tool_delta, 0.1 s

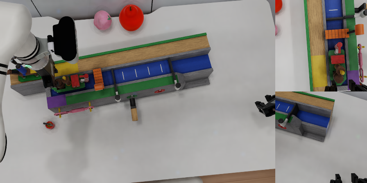R 346 760 168, -18 94 30, 85 0 52, 28. L -229 751 236, 0 100 1, 17 1 -99, 32. Camera 932, 0 97 25, 100 0 0

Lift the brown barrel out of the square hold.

R500500500500500500499 L499501518500500499501
